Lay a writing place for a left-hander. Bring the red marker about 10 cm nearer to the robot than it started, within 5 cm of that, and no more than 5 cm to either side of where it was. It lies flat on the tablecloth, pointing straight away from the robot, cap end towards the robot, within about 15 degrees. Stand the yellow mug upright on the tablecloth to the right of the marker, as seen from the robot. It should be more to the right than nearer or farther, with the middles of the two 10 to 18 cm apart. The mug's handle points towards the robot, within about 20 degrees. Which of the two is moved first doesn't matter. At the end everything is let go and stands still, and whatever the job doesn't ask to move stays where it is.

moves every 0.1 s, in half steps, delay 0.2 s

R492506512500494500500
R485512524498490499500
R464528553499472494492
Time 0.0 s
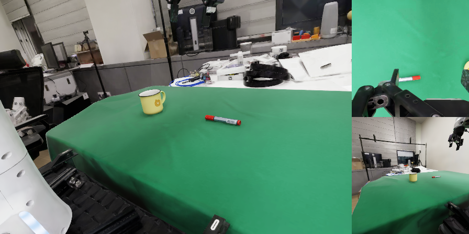C522 R506501381476597509430476568088e425404311

R449542576498456492492
R433560604497432486486
R424570618496412481492
R423576624498396477487
R425576625499386476493
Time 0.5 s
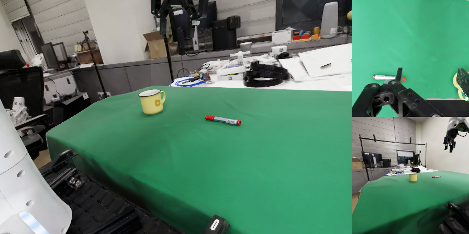C522 R497507393478597503415479549075e426404315

R429572621503382476487
R434570617508380477493
R437568616511378479491
R434568617515378481500
R433574619516380482500
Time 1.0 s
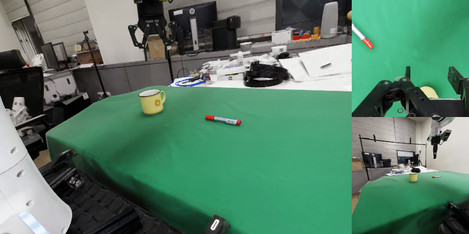C522 R480520418494600494402493479057e428406327

R431578622517382485500
R437584614518396487500
R444588606515410491500
R460584584512432493500
R474580571508448495500
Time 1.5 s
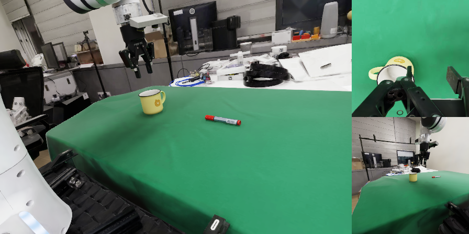C522 R464534440504600505441507420053e429409339

R487560553507468497500
R496544543504482498500
R504524531504490498500
R507508523502494497500
R505498518
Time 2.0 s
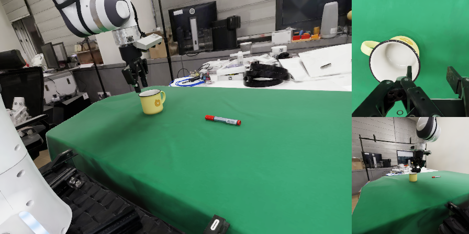C522 R458548449503599510463511408053e432413351

R505494515
R504496512
R505496510
R506498509
R506498509
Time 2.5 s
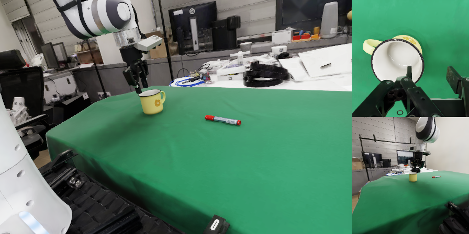C522 R458548450504599510465511407053e433414352

R506498509
R506498509
R506498509
R506498509
R505498508
R504500505
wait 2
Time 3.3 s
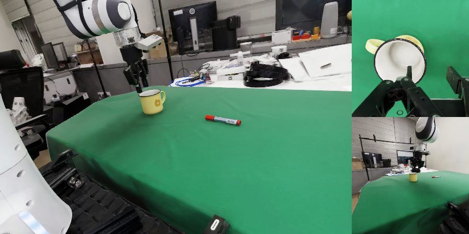C522 R459548451504599511466512407053e433414352

hold
R497510505
R492518512
R491542518
R490564522
R493570519
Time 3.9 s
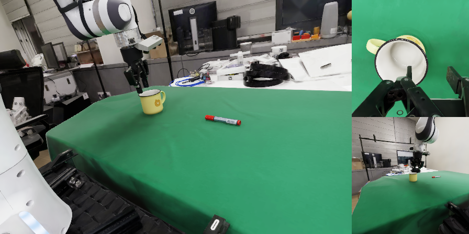C522 R459549452505599511466512407053e433415354

R496568517
R500550512
R501534510
R500516507500504500460
R498506506500504500460
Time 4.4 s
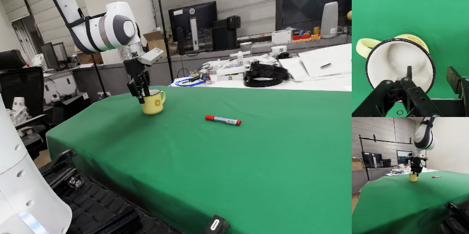C522 R458561454504599511467512406053e435420361

R498500503500504500460
R499500502500504500460
R497500501500504500470
R497500501500504500480
R497500501500504500490
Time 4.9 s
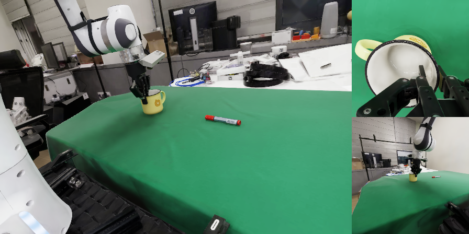C522 R458562455504599511467512406016e436422363

R496502500500504500491
R496488500500504500491
R496474500500504500491
R497448498
R497422498
R496414495
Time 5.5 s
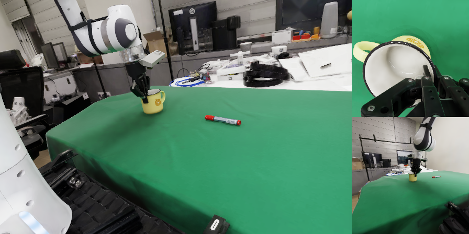C522 R458562455504599511467512406009e436421362

R494416494
R492438490
R490458489
R490474486
R490480486
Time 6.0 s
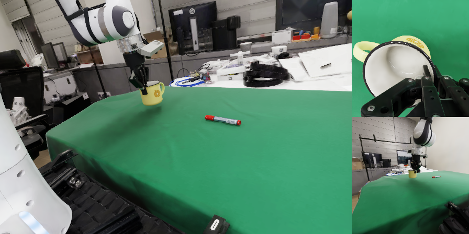C522 R459553456505599512467513407009e434418358

R490480486
R489480488
R489480488
R490480489
R492482490
R492482490
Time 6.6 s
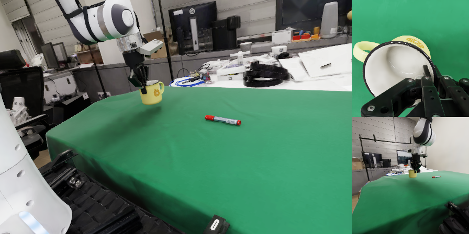C522 R459552456505599511467512407009e434418358

R492484490
R494488491
R494490491
R494490491
R494490491
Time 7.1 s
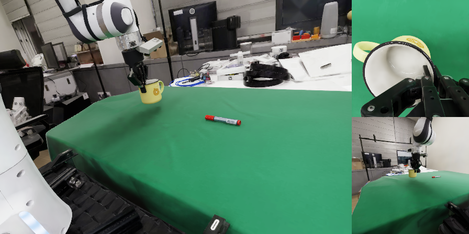C522 R458551456505599511466512407009e434417357

R494490491
R494490491
R494490491
R495492492
R497494493
R498496496
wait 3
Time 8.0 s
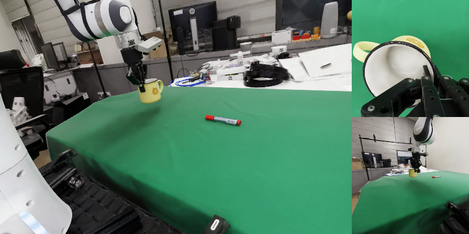C522 R458550455505599511466512407009e434416356

hold
R514500490500508500491
R527498480500516500491
R560496451500542500491
R588494426500564500491
R611490405501592498491
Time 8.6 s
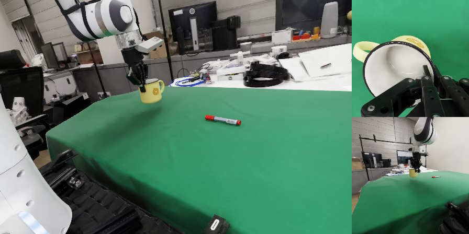C522 R459550453505599511460512409009e434416355

R619488396501610498491
R614488397502620497491
R607490404502622497491
R598492411500624496491
R596494414498624496491
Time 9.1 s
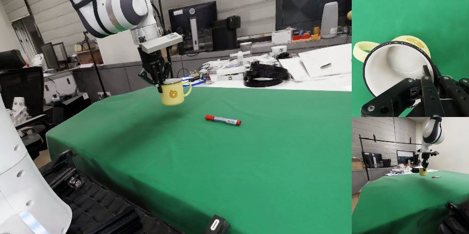C522 R480549436509599506414510450009e435413349

R593496417498624496491
R594496420496624495491
R597498420496626495491
R598498421496626495491
R602496423496626495491
